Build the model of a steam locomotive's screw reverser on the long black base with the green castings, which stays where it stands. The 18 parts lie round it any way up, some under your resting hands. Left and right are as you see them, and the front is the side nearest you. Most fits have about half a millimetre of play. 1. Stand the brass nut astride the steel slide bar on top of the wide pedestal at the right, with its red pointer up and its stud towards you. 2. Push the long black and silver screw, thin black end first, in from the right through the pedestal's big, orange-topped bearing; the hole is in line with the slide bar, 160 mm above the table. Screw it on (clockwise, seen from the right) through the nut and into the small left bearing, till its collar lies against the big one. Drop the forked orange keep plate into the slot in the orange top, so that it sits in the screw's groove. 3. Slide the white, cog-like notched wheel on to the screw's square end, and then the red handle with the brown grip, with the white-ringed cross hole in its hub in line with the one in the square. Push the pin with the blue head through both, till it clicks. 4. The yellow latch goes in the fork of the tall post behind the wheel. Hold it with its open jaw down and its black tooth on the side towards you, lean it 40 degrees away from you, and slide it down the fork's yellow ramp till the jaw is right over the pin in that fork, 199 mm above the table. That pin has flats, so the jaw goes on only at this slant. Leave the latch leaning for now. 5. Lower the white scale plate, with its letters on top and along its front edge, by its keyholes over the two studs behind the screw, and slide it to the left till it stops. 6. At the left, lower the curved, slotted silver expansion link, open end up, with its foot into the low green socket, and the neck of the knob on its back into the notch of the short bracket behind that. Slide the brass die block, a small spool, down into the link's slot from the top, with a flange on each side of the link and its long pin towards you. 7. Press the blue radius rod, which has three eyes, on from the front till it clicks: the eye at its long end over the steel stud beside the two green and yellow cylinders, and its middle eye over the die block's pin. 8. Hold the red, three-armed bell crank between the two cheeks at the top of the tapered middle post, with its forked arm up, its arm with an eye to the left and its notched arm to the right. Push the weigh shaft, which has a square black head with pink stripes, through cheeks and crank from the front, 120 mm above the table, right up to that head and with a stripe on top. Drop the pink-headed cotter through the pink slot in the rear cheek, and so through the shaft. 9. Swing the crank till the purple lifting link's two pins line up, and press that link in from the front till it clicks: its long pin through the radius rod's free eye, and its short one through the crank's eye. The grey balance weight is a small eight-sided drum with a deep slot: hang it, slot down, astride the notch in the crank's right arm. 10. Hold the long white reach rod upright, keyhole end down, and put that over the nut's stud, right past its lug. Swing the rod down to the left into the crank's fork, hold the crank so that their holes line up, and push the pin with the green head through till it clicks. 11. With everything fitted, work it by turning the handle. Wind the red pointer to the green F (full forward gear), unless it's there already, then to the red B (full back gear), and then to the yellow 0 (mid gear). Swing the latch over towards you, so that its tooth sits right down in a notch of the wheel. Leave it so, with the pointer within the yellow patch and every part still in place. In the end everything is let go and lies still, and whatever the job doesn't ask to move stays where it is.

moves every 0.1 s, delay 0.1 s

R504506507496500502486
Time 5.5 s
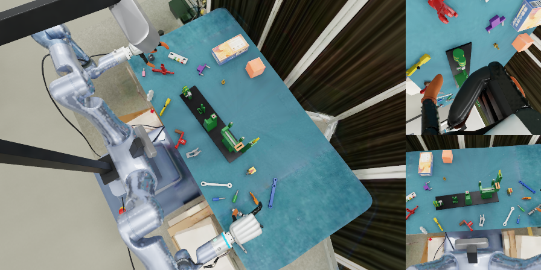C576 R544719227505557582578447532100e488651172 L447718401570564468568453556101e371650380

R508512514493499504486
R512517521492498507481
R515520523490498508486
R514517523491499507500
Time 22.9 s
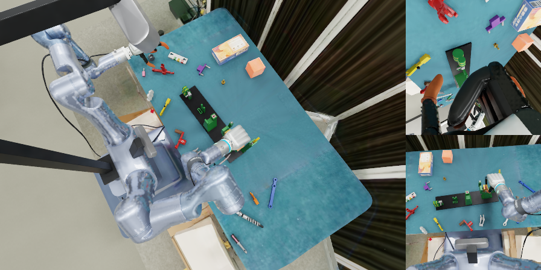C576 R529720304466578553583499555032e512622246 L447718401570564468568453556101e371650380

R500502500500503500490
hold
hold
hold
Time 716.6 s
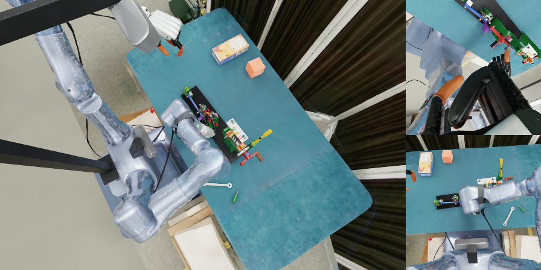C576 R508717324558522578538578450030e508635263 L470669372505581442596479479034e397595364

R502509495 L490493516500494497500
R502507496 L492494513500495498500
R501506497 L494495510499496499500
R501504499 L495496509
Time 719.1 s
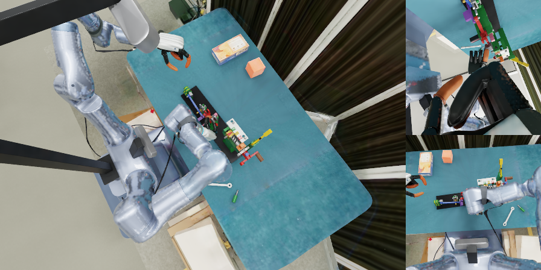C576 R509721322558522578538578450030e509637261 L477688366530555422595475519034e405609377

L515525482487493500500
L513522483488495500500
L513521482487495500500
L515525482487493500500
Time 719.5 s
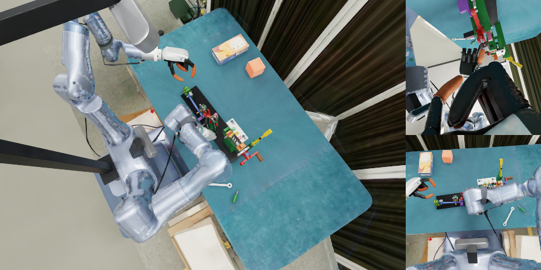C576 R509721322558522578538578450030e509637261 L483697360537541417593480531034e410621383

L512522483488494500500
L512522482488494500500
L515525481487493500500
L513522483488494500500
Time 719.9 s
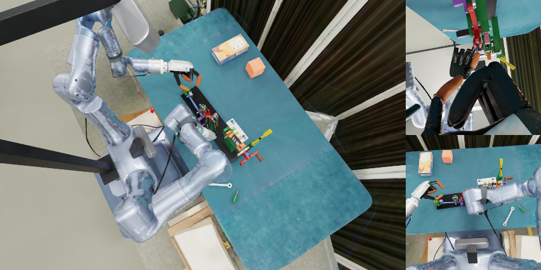C576 R509721322558522578538578450030e509637261 L489707353545527415589486543034e415636386

L513522484489494499500
L515524482487493499500
L513522482488495500500
L512519484492496500500e501533494
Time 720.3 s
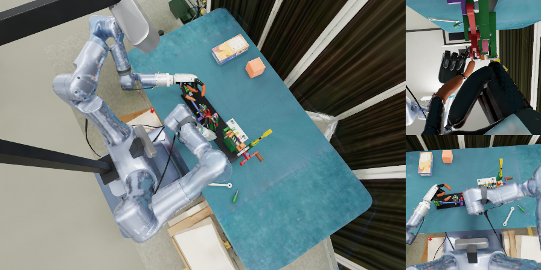C576 R509721322558522578538578450030e509637261 L494716346553512416585494553034e418653385

L512518485494497500500e501530493
L511516485494498500500
L509513489496498500500
L507510491497498500500
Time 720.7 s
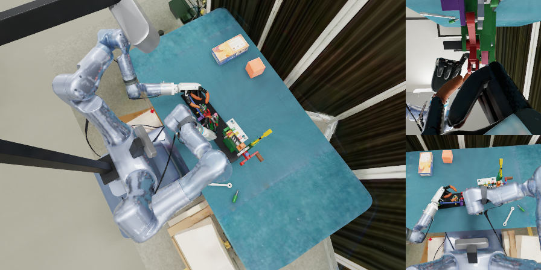C576 R509721322558522578538578450030e509637261 L499723340556505418583498556034e420663382

L506505492
L506502492
L505501493
L505501494
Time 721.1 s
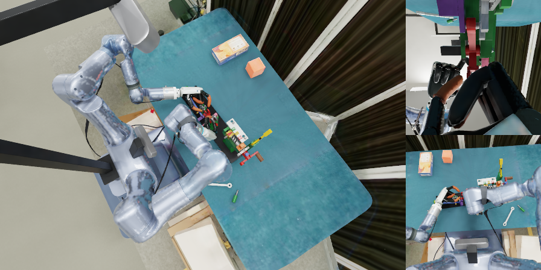C576 R509721322558522578538578450030e509637261 L501725337558504418582499558034e421668380

L505501495
L505501494
L504501495
L502500497
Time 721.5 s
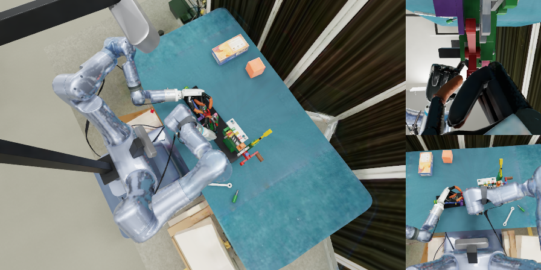C576 R509721322558522578538578450030e509637261 L503726335558504418582499558034e423669379

hold
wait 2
L502500497
L504500495
L504499495
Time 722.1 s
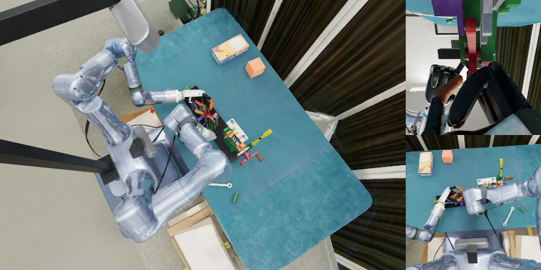C576 R509721322558522578538578450030e509637261 L503726334558504418582499558034e423670378

L503500497
L502500497
L502500497
L502499498
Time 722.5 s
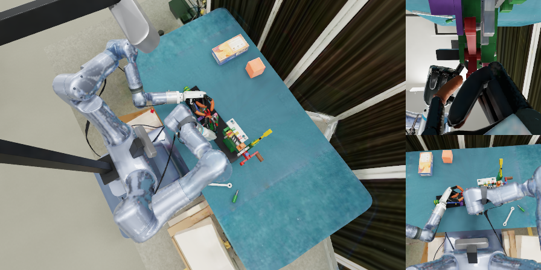C576 R509721322558522578538578450030e509637261 L505726333558504418582499558034e424670378

hold
hold
hold
L501500499500500500488
L501500498500500500488
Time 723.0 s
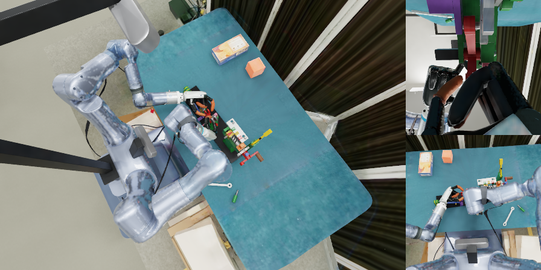C576 R509721322558522578538578450030e509637261 L505726332558504418582499558031e425670377

L500500498500500500476
L500500499499500500480
L500500500499500500485
L500500500500500500485
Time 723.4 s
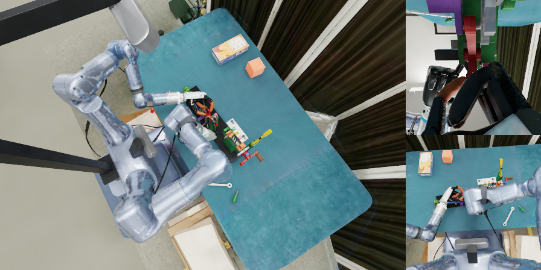C576 R509721322558522578538578450030e509637261 L505726332558503418582499558020e425671377

L500500500500500500485
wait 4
R500501499503502501490
R501502499505504501490
R501502498504503501490
R501502499504503501490
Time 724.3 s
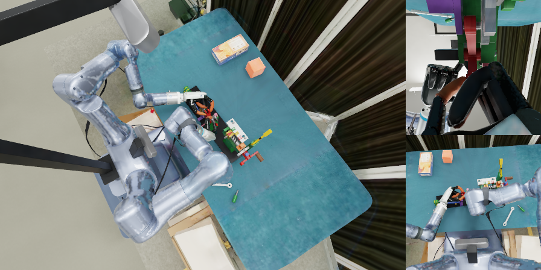C576 R509722322561519577535581452030e510638260 L505726332558503419582499558020e425671377

R501502499503502500490
R501502498
R500500500
R500500500
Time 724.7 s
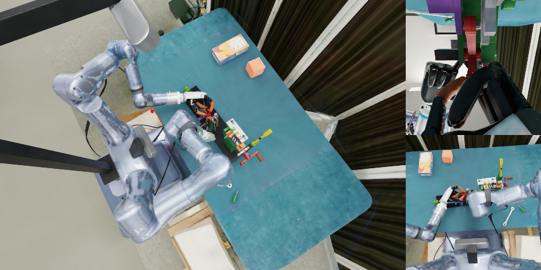C576 R510722321562517576534582454030e511639259 L505726332558503419582499558020e425671377

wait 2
R500500500
R500501499
R501502499
R501502499
R501502498
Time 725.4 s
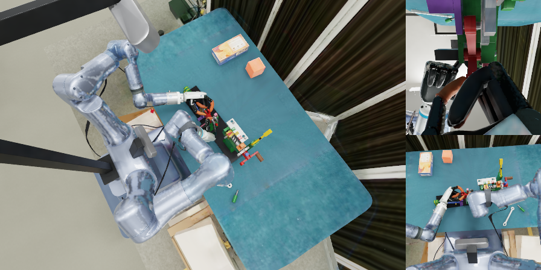C576 R509723321562517576534582454030e511639259 L505726332558503419582499558020e425671377

R500500500
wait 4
R501501499
hold
R501501499
R501502498
R502503498
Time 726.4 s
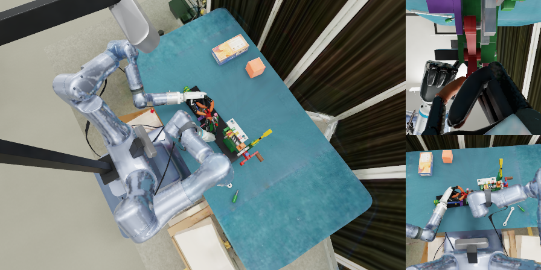C576 R509723321562517576534582454030e511639259 L505726332558503419582499558020e425671377

R500500500
R500500500
hold
hold
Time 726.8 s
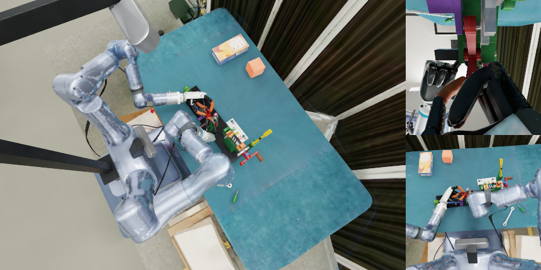C576 R509723321562517576534582454030e511639259 L505726332558503419582499558020e425671377

hold
R500498500
R500497501
R499497501
R499498501
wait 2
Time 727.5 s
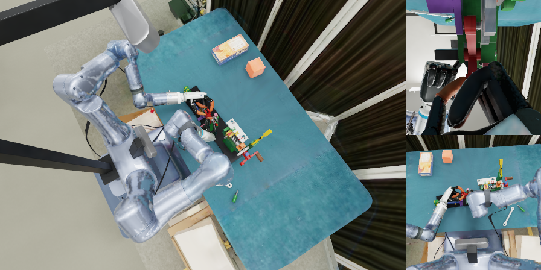C576 R509722321562517576534582454030e511639259 L505726332558503419582499558020e425671377

R499500500
R499500499501500501490
hold
hold
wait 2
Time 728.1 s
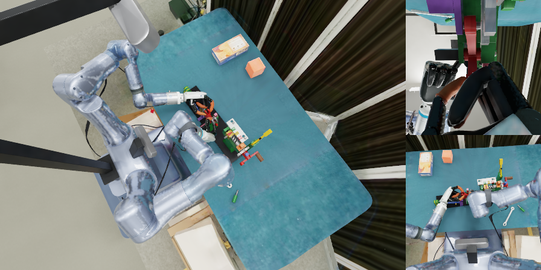C576 R509723321562517576533583455030e511639259 L505726332558503419582499558020e425671377

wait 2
R501501500
R501502499
R501503498
R501504498
R501503498
R500500500
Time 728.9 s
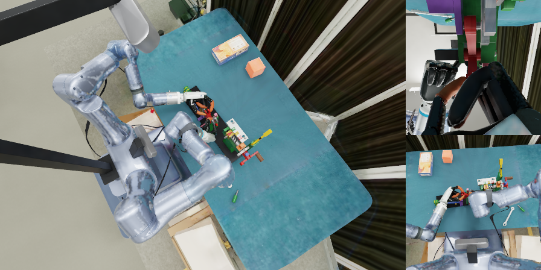C576 R509723321562516577533583455030e511639258 L505726332558503419582499558020e425671377

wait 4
R499499500
R498498501
R500498502
R502499502
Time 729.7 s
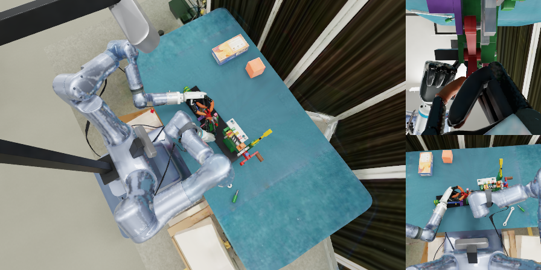C576 R509723321562517577534583455030e511639259 L505726332558503418582499558020e425671377

hold
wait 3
R501501499
R502503499
R502503498
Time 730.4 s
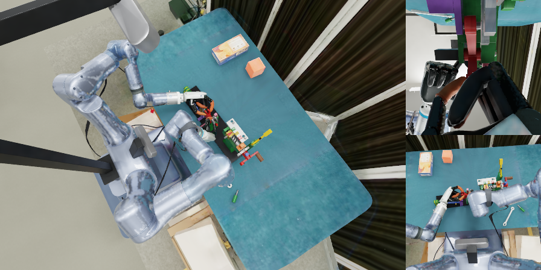C576 R509723321562517576533583455030e511639259 L505726332558503419582499558020e425671377

R500500500
hold
hold
hold
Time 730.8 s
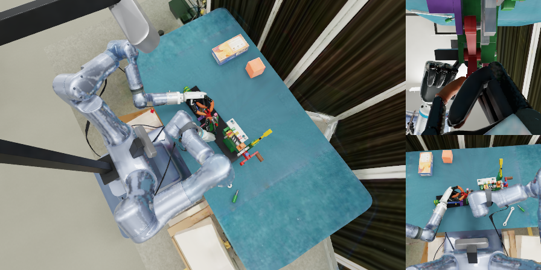C576 R509723321562517577533583455030e511639259 L505726332558503418582499558020e425671377

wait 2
R500502499
R501503498
R500503498
R500502498
R500501498
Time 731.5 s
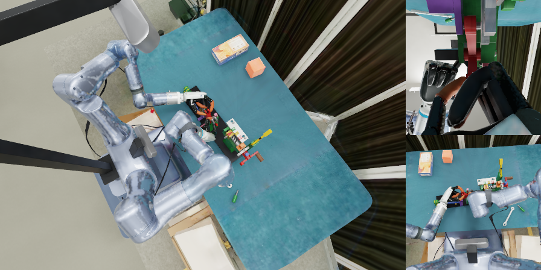C576 R509723321562516577534583455030e511639259 L505726332558503418582499558020e425671377

R500501498
R500501498
R500502498
R501503497501501500490
R501502498501502499490
R501502499500502499490
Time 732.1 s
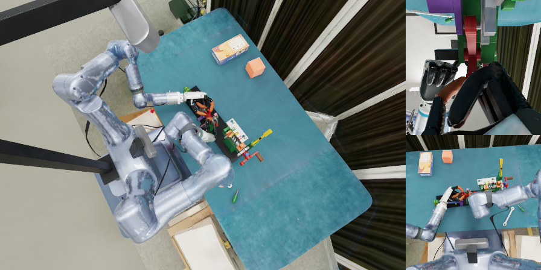C576 R509723321563515576533583456030e511640258 L505726332558503418582499558020e425671377

R501501499
hold
R501501500
R501501500499499500490
R502501500499498501490
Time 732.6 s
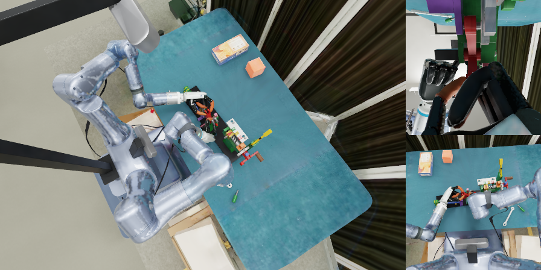C576 R509724321564515575533583455030e511640259 L505726332558503418582499558020e425671377

R502500500499498502490
hold
R502499501500499501490
R502499501499498501490
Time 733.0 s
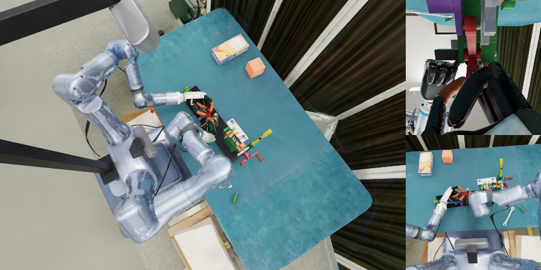C576 R509724321561517577534583455030e512639258 L505726332558503418582499558020e425671377

R502500501
R502500501
hold
R501500500
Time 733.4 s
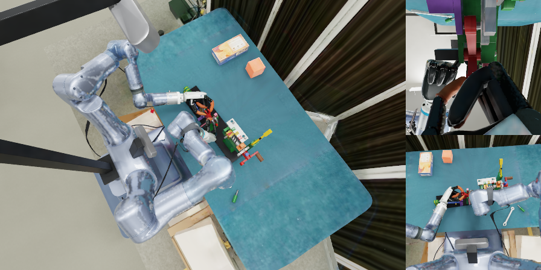C576 R509724321560519578533583455030e512639257 L505726332558503418582499558020e425671377

R501500500501502500490
R501500500502502499490
R501499500501502498490
R501501499
R501502498
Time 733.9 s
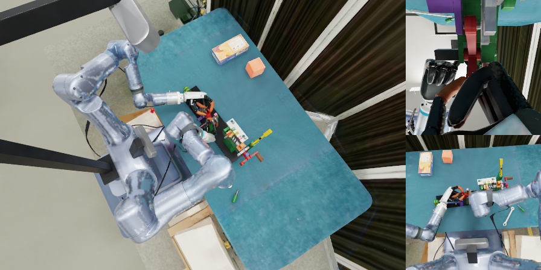C576 R509724321562517577533583455030e512640258 L505726332558503418582499558020e425671377

R502502498
R502502498
R502502498
R502501499
R501501499
R501500499
R500500500
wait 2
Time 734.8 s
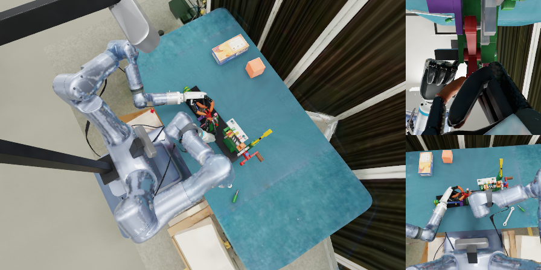C576 R509724321562517577533583455030e511640258 L505726332558503418582499558020e425671377

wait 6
R500499499
R500499498
R501499498
R501501497
R502502497
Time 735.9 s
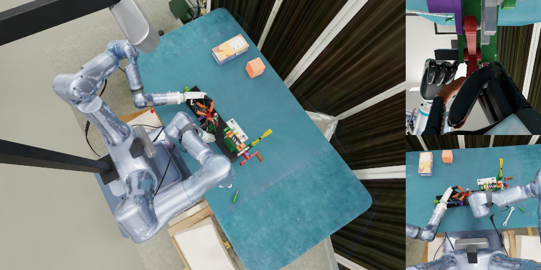C576 R509724321562516576533583455030e511640258 L505726332558503418582499558020e425671377

R502502497
R502502497
R502502497
R502501497
R502501498
R501501498
R501501497
R501501497
R501501497
R501501497
R501501497
R501501498
R502501498
R502501498
R501501498
R501500498
R501500498
R501500498
R501500498
R501500498
R501500498
R501500498
R500500500
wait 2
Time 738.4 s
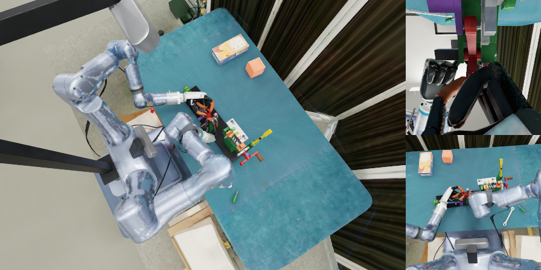C576 R509724321562516577533583455030e511640258 L505726332558503418582499558020e425671377

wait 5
R499496502
R498491504
R500490501
R500491500
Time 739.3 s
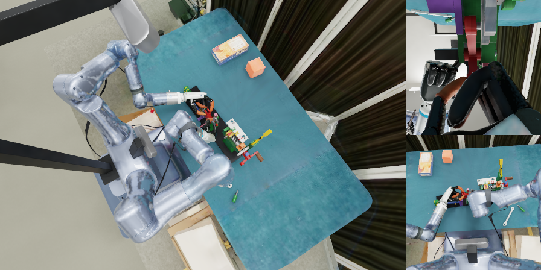C576 R510722320563517576533582453030e511639258 L505726332558503418582499558020e425671377

R501492498
R502492497
R502494496
R503496496
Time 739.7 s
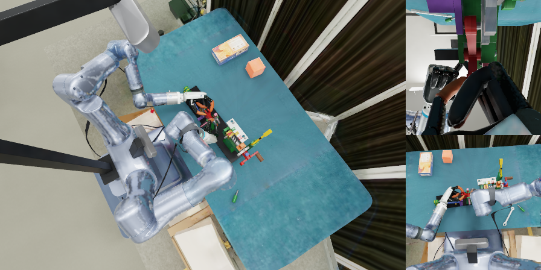C576 R511719318563517576533582454030e512636256 L505726332558503418582499558020e425671377

R503497496
R503496496
R502499497
R501502498
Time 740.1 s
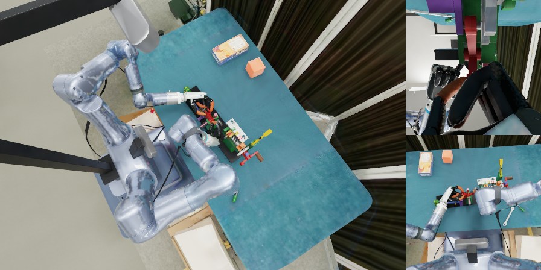C576 R514718315563517575533582453030e514635252 L505726332558503418582499558020e425671377

R500503499
R500503500
R500503500
R500504500
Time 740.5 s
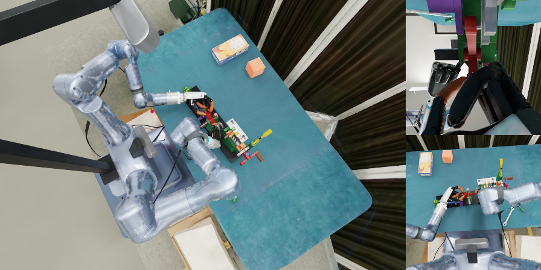C576 R515720313563517575533582453030e515636250 L505726332558503418582499558020e425671377

R499503501
R498501503
R497500504
R497500503
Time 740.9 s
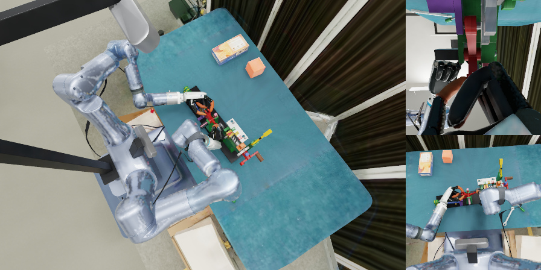C576 R516721312563517575533582453030e515637249 L505726332558503418582499558020e425671377

R497500503
R497500504
R496500504
R497499504
R497499504
R497499504
R497499504
R497499504
R497499504
R498499503
R498499502
hold
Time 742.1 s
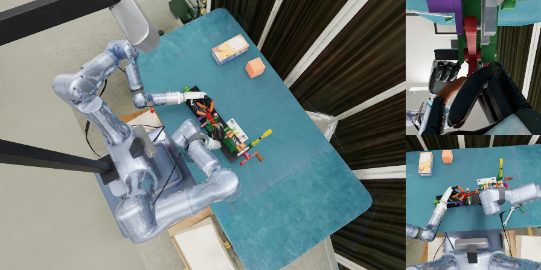C576 R515721313563517576533582454030e515637249 L505726332558503418582499558020e425671377

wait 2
R499501501
R499502502
R498502502
R499502502
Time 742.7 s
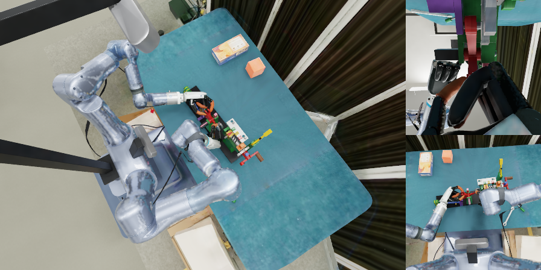C576 R515721313562517576533583455030e515637250 L505726332558503418582499558020e425671377

R499502502
R499503502
R499503502
R499502501
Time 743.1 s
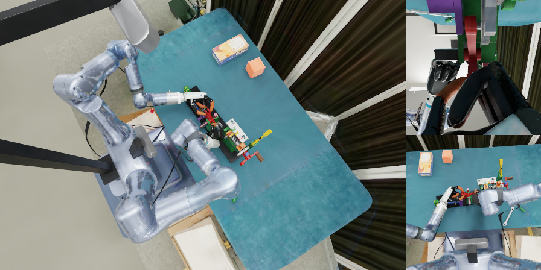C576 R514722314562517576533583455030e515638251 L505726332558503418582499558020e425671377

hold
hold
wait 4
R499502502
R498503503
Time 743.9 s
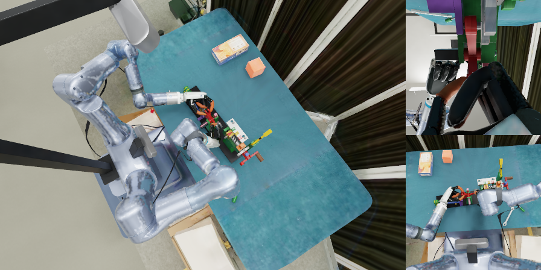C576 R514722315562517576533583455030e515638251 L505726332558503418582499558020e425671377

R500500500
R500500500
hold
hold
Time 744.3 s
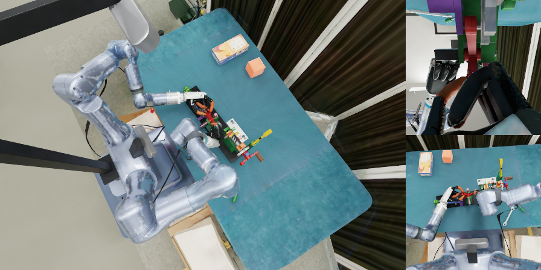C576 R514723315563517576533582454030e514638252 L505726332558503418582499558020e425671377

hold
hold
R499500500
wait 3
R498500500
R498500500
R498501501
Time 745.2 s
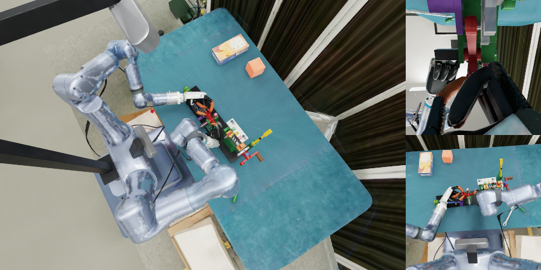C576 R514723315563516576533583455030e514638252 L505726332558503418582499558020e425671377

R497502502
R497502502
R498501502
R499500501
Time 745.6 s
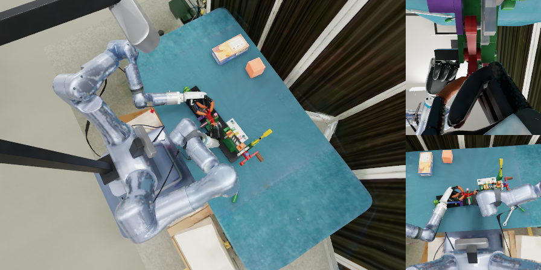C576 R514723315563516576534582454030e514638252 L505726332558503418582499558020e425671377

R499500500
R500499500
R499499500
hold
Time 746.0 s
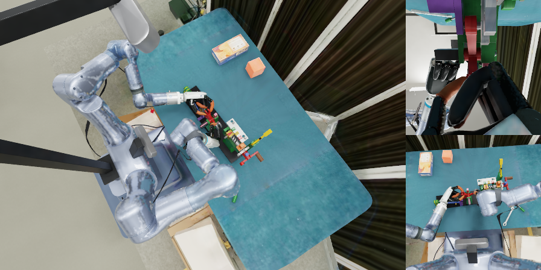C576 R514723315563517576534583455030e514638252 L505726332558503418582499558020e425671377

R498501501
R497502502
R498502502
R498501501
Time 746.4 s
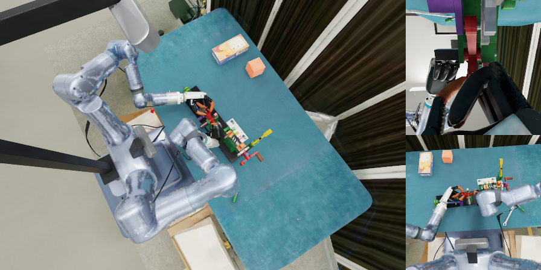C576 R514723315563516576533582454030e514638252 L505726332558503418582499558020e425671377

R498501501
R498500501
R499500500
hold
R500500500
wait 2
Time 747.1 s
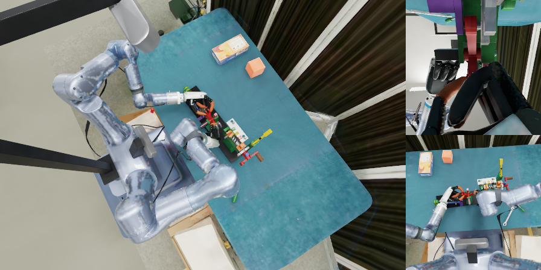C576 R514723315563517576534583455030e514638252 L505726332558503418582499558020e425671377

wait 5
R500500500499501501490
R500500500499502502490
R500500500498503502490
R500500500498503502490
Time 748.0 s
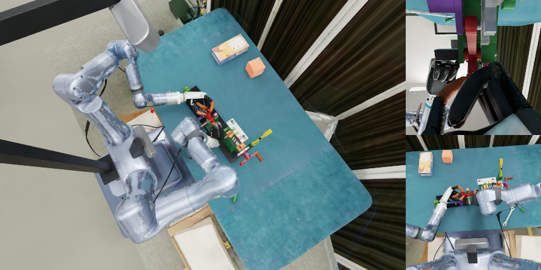C576 R514723315563519575531583453030e514638252 L505726332558503418582499558020e425671377

R499499500498502502490
R500499500498502502490
hold
hold
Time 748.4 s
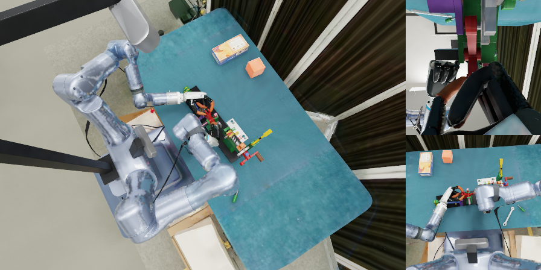C576 R514723315565522573527583451030e514638253 L505726332558503418582499558020e425671377

hold
hold
hold
hold
